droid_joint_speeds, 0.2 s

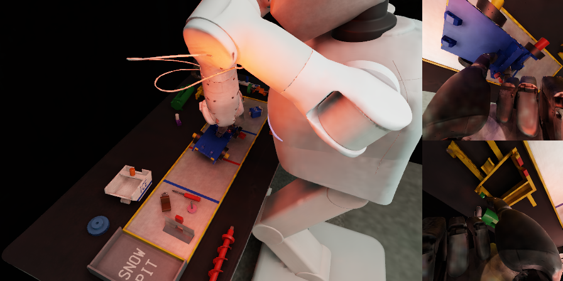R joints 109 -28 -77 63 -62 -12 -2, 556 -397 72, -2 -26 -97, -99 11 -1, 22, tips -51 -78 196, -48 -108 196, -28 -77 96, -8 -81 90, 9 -89 81. L joints 126 0 -63 110 -139 -18 -17, 341 -45 99, 56 -13 -82, -25 -97 -2, 25, tips -52 76 194, -50 110 195, -29 79 95, -10 81 92, 9 87 82. Camera 94 682 765, 27 -68 -68, -93 -36 0

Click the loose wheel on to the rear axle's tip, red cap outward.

[0.00, 0.00, 0.00, 0.00, 0.00, 0.00, 0.00, 0.78, 0.000, 0.000, 0.000, 0.000, 0.000, 0.000, 0.000, 0.000, 0.000, 0.000, 0.000, 0.000, 0.000, 0.000, 0.000, -0.14, -0.05, 0.05, -0.25, 0.17, -0.19, 0.33, 1.00, 0.000, 0.000, 0.000, 0.000, 0.000, 0.000, 0.000, 0.000, 0.000, 0.000, 0.000, 0.000, 0.000, 0.000, 0.000]
